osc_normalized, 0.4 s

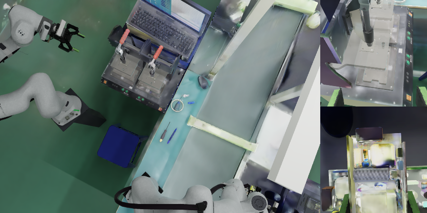R 443 -886 55, 12 -35 -93, -94 -33 1, 61. L 335 480 322, 40 -72 -57, -88 -48 0, 85. Camera 274 -223 1441, 11 12 -99, 71 -70 0

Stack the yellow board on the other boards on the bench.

[0.007, -0.005, -0.003, -0.005, 0.000, 0.001, -0.88, 0.000, 0.000, 0.000, 0.000, 0.000, 0.000, -0.94]
